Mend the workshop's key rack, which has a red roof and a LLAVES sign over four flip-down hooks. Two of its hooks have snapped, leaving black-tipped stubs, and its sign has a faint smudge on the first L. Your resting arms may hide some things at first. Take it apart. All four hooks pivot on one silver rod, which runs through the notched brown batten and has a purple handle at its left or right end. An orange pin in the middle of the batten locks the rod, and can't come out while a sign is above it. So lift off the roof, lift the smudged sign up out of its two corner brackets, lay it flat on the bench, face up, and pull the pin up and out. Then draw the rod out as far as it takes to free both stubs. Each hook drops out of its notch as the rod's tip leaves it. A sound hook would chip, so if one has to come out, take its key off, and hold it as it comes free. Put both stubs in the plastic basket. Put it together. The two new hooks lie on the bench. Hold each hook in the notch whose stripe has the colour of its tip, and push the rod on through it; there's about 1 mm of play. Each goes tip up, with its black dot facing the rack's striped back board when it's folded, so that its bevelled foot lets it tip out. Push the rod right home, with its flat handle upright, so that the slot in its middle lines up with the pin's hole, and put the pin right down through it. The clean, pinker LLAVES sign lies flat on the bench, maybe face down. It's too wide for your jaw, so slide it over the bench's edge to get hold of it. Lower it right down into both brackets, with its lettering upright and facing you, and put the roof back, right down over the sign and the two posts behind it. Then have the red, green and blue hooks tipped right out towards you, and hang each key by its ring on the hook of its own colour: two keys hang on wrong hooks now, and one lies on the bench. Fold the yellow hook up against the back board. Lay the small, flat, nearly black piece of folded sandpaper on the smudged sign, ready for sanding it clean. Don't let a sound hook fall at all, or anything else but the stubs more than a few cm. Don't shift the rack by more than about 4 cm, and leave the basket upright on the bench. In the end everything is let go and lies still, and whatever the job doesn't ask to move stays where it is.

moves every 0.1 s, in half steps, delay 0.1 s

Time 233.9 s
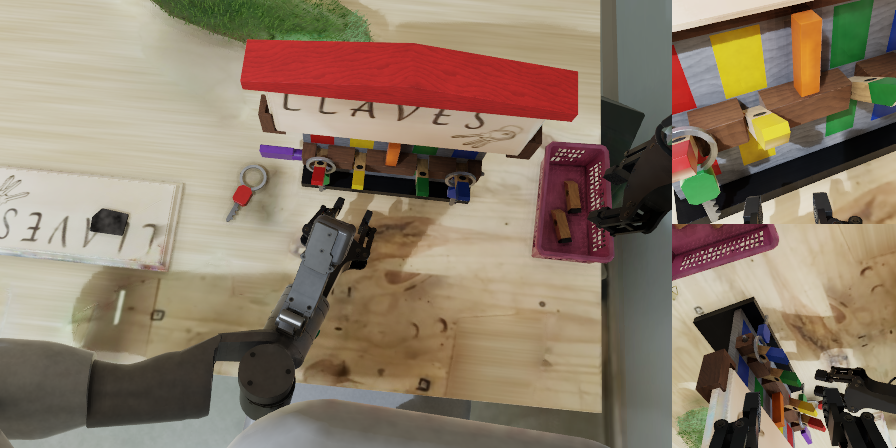C575 R566638293479597510456500410040e625555225 L507690308537536586591502459033e407642247

L467500515501492497507
L467500515502492499505e486494483
L473500512500494500500e488496482
L478500510499494498500
L481500508
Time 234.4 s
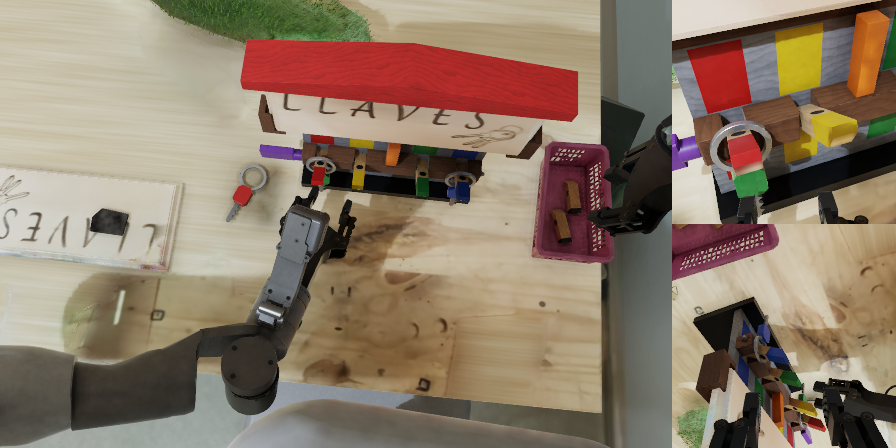C575 R566638293479597510456500410040e625555225 L501690311533535588593501465039e404640245

L485500506
L485500506500496500500
L486500508
L488500507
L491500505
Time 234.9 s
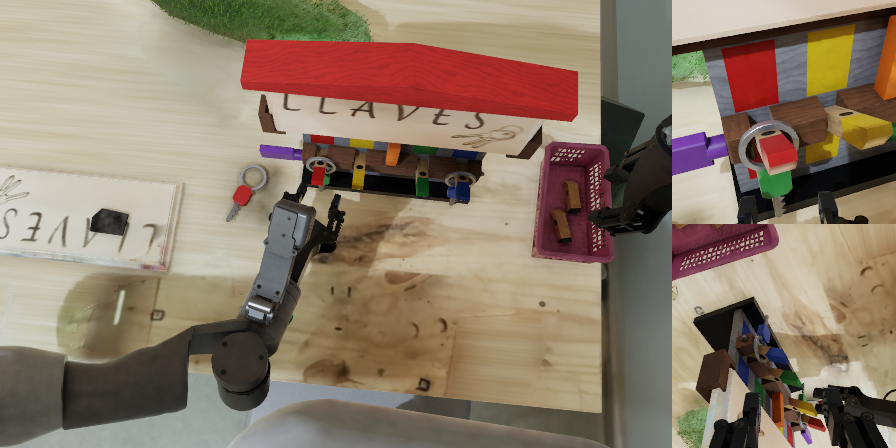C575 R566638293479597510456500410040e625555225 L497690313531535588594500466039e402639244

Le500504491
Le502506492
hold
hold
hold
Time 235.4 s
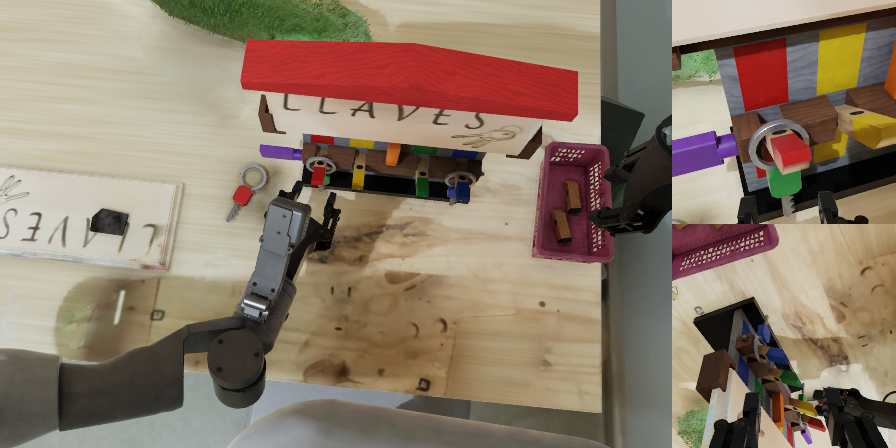C575 R566638293479597510456500410040e625555225 L497690313531535588594500467039e402639243

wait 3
L504504512502494499500
L505506522504492498500
L506506524504492498500
L500504516
L502504512502496499500
L501504515503496501500
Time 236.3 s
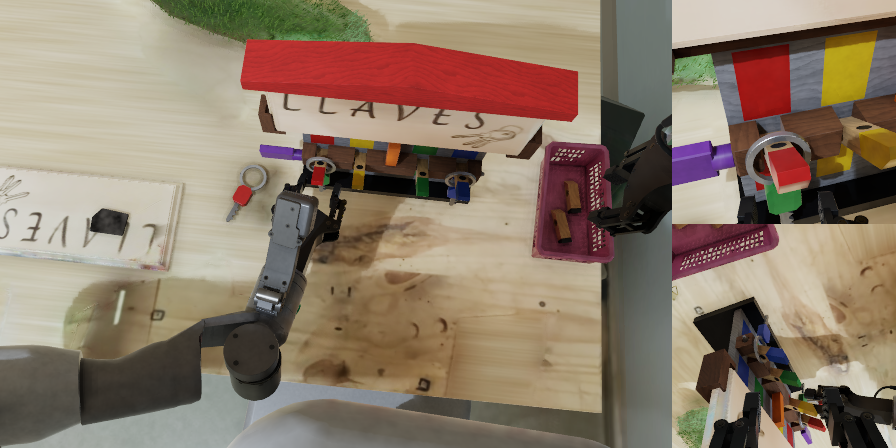C575 R566638293479597510456500410040e625555225 L498691317527533590596500472039e406643243

L502504517503494501500
L500504516e514518488
L501504515502496499500e513518486
L498506510
L500504504500498500473
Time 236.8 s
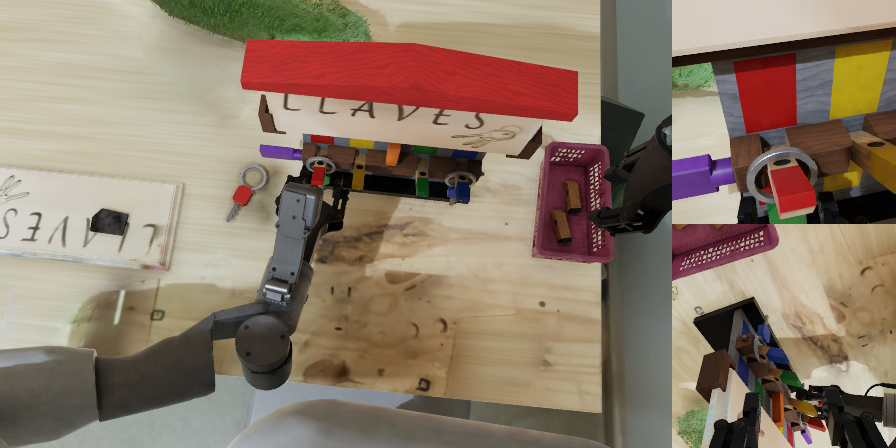C575 R566638293479597510456500410040e625555225 L499692320524531592597500475039e408646243

L499502503500498500473
L498502501500498500482
L498502501500500500490
L498502501500500500490
L498502501501500502490
hold
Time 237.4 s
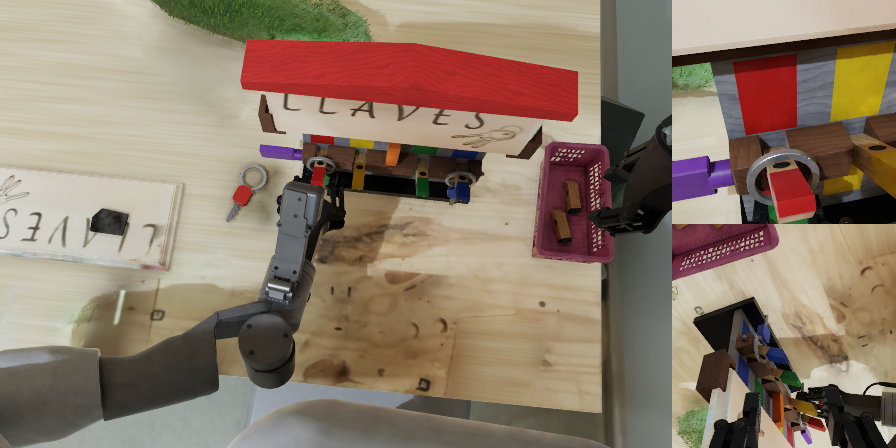C575 R566638293479597510456500410040e625555225 L499692321523531592597500475022e408646243

hold
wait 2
L496490484484502504490
L493478470468504508490
L494466455468508508490
L495460453474508507490
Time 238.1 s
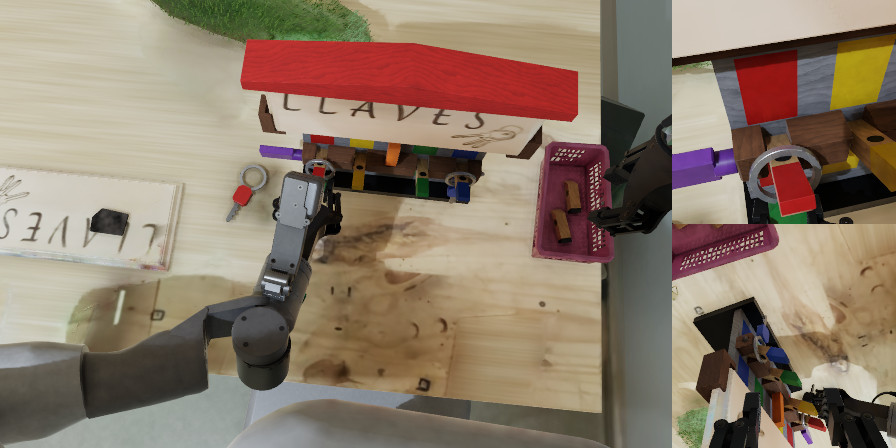C575 R566638293479597510456500410040e625555225 L497690315523548585596500473022e405643243

L496458450484510504490e474476485
L499454448494514501490e469474476
L528478455496520500490
L557492467497526499490
L558498478499522498490
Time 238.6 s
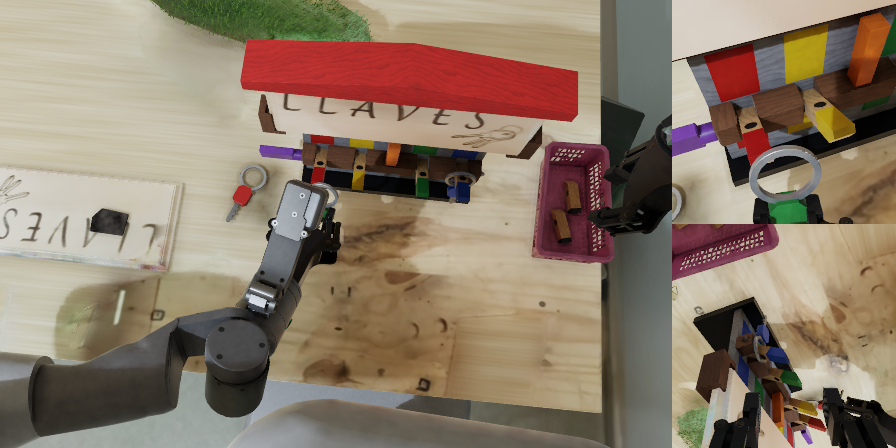C575 R566638293479597510456500410040e625555225 L502684304534556576591500459022e402640242

L559496487498514501490
L570494490495510503490
L574490490494508501490e566558508
L552490495e548542497
L539494502496498500490
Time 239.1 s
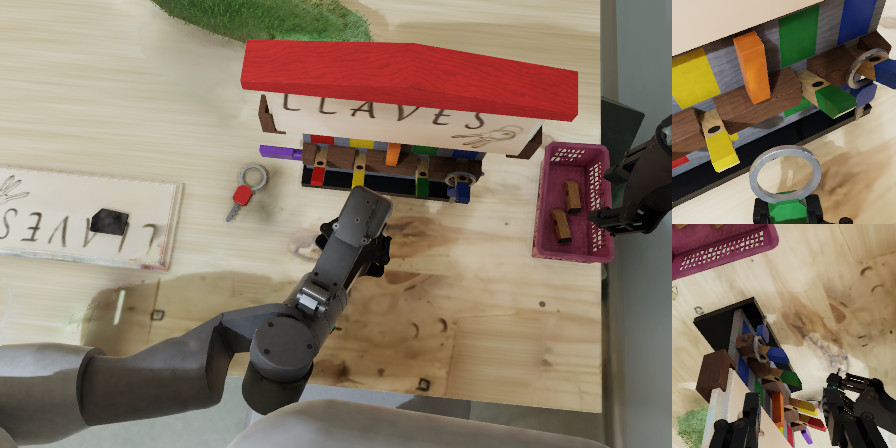C575 R566638293479597510456500410040e625555225 L517683301539560570587500451022e412648244

L537496505495496503490
L540494506496496500490
L531494506e549532485
L523496506498496501490e542530477
L519500501
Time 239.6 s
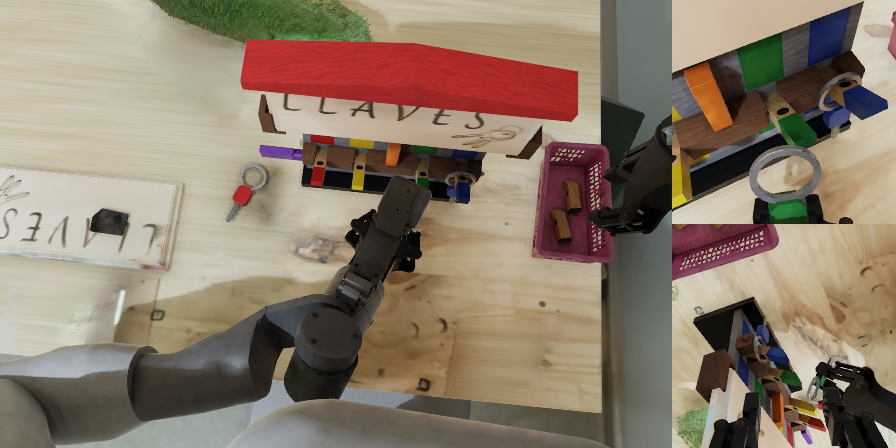C575 R566638293479597510456500410040e625555225 L524683302535563569589501454022e424656243

L519498501497498499490
L517498502497498499490
L515496503e536522474
L515496503498498501490e538524466
L510500497
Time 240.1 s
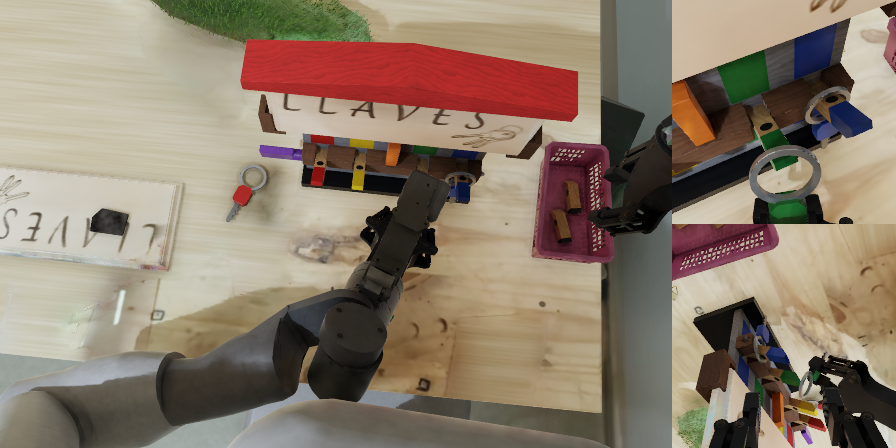C575 R566638293479597510456500410040e625555225 L528683302534564569589501455022e430659240

L504498500
hold
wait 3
L503508514504508491490
L505516527509514484490
L493516524510508493490
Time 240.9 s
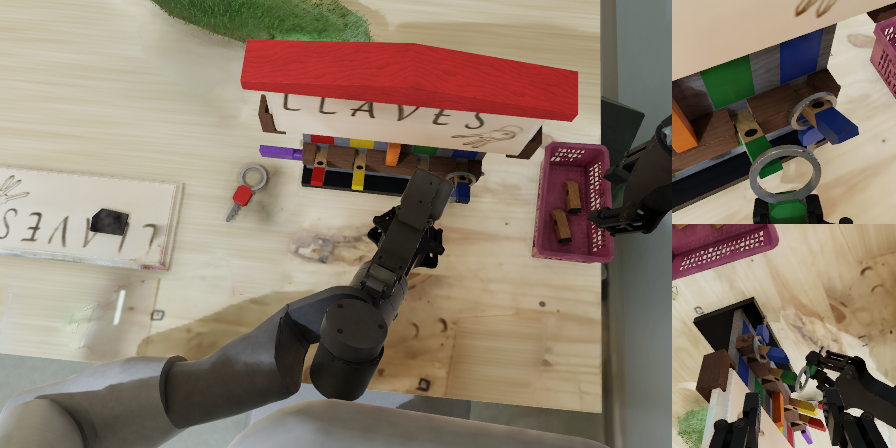C575 R566638293479597510456500410040e625555225 L530684305541560568587496451022e429659239

L496516518507504496490
L503514519509502495490
L500516521509500495490
L501510511505500497490
L500508509506498499490
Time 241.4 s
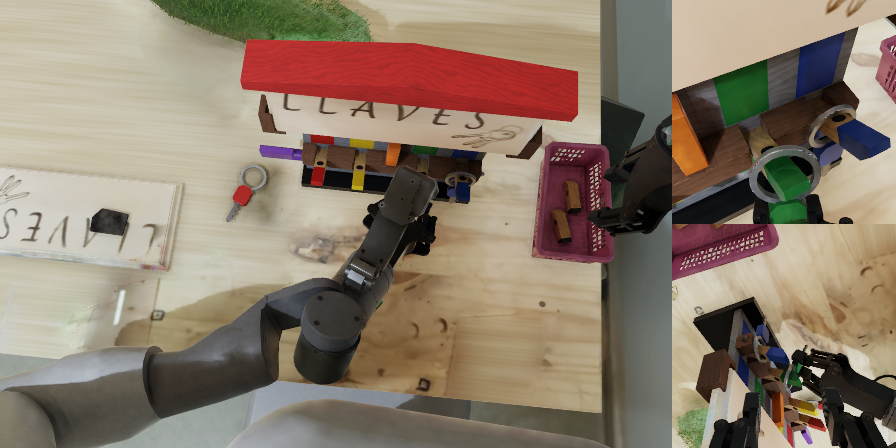C575 R566638293479597510456500410040e625555225 L529687309544554571586495450022e424657241

L501508511506498499490
L503512510505498497490
L503510510505498497490
L503510510505498497490
L503508505
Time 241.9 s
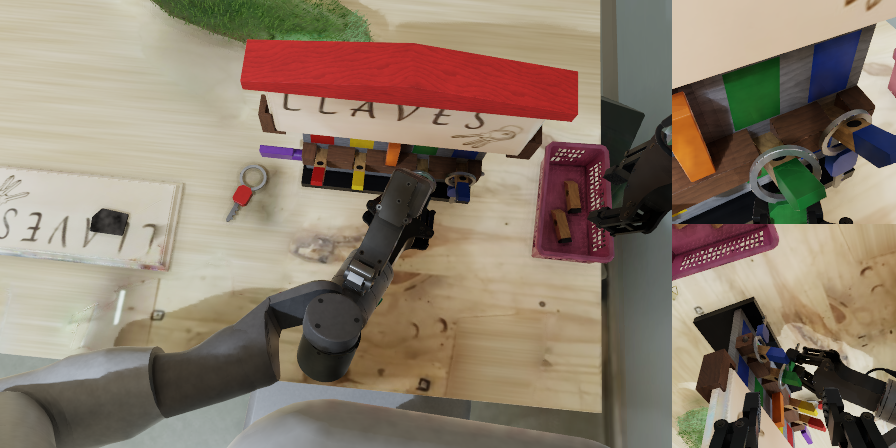C575 R566638293479597510456500410040e625555225 L530689312544549575587496452022e424657241

L503504501502500499514
L502500499500500500512
L501500497500500500509
hold
hold
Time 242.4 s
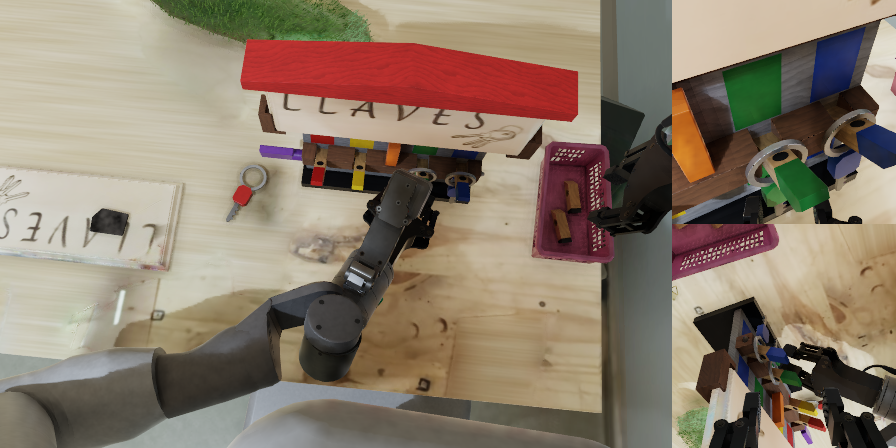C575 R566638293479597510456500410040e625555225 L530690312544548576588496452032e423657240

hold
hold
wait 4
L479492482514504497500
L456482465528510492500
L463500465515510499500
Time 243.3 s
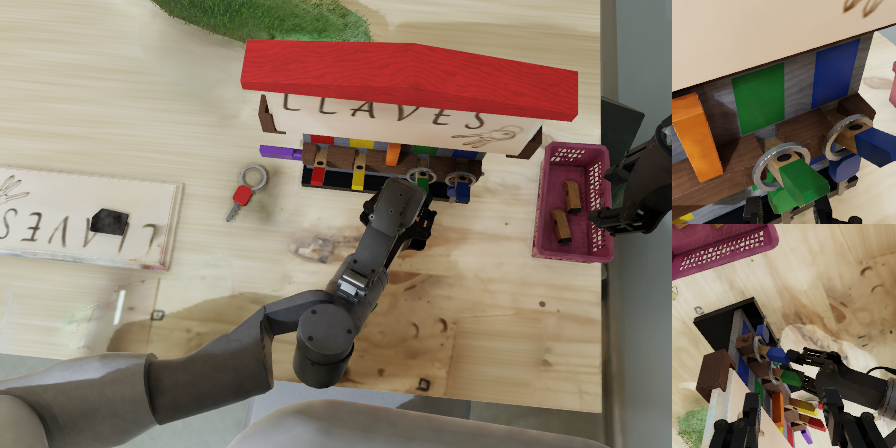C575 R566638293479597510456500410040e625555225 L526687309548538579586498449032e419654239

L455512483494502506500
L441508495482496509500
L426506501482494512500
L428504502481494510500
L424508502479492511500
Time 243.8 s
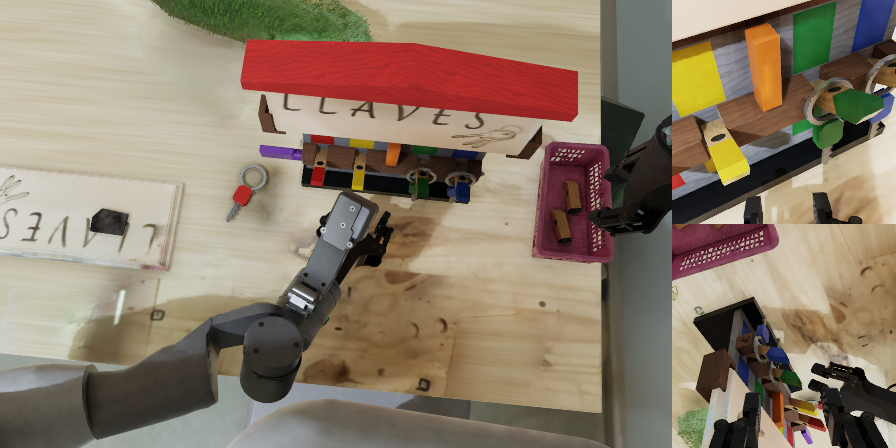C575 R566638293479597510456500410040e625555225 L512690306543552574587498451032e407646237

L429506504481492510500
L430506506481494510500
L427506507480494513500
L422506510480494513500e469462496
L453500509490496507500e483480493
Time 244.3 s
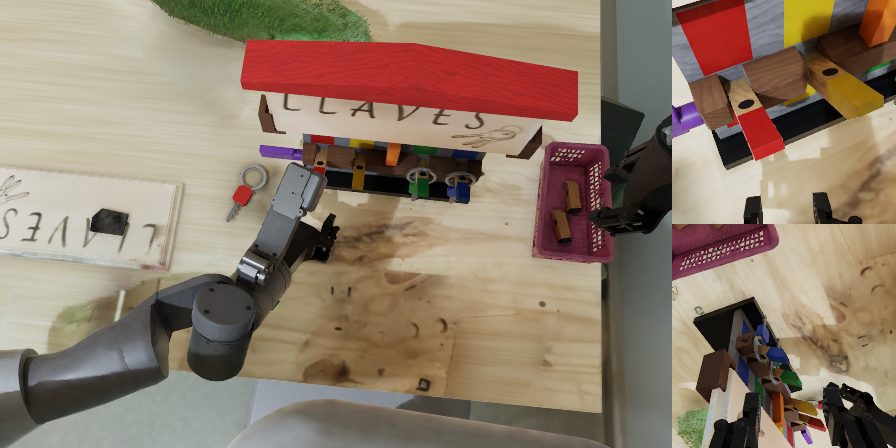C575 R566638293479597510456500410040e625555225 L493693307533569564590498456032e398637237

L453502514492496506500
L442508515486496508500
L429506524487496509500
L448502521492498506500
L459500524496498505507
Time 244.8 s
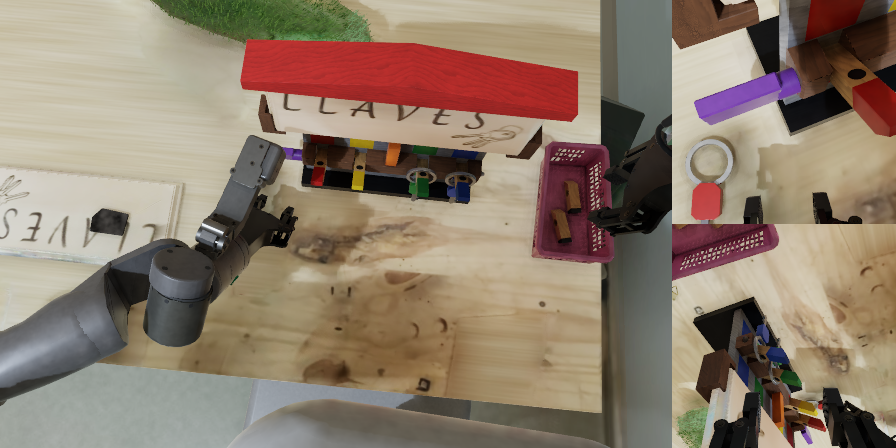C575 R566638293479597510456500410040e625555225 L481694310527577558591499459032e393629237

L465502523496498502507
L466502525499498503505
L472502520
L479500516498500501500
L483500514
